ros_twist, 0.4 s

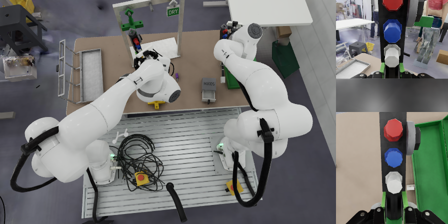R 533 -384 172, 45 9 -89, -11 -98 -15, 25. L 454 99 305, 87 44 -23, 46 -88 7, 25. Camera -182 3 1127, 34 -2 -94, -9 -100 -1

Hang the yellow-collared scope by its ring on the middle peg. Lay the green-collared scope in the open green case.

right_twist: {linear: {x: 0.046, y: -0.113, z: -0.078}, angular: {x: -0.24, y: 0.46, z: 0.15}}
right_gripper: {position: 0.000}
left_twist: {linear: {x: 0.088, y: -0.109, z: 0.023}, angular: {x: 0.11, y: -0.05, z: -0.39}}
left_gripper: {position: 0.000}
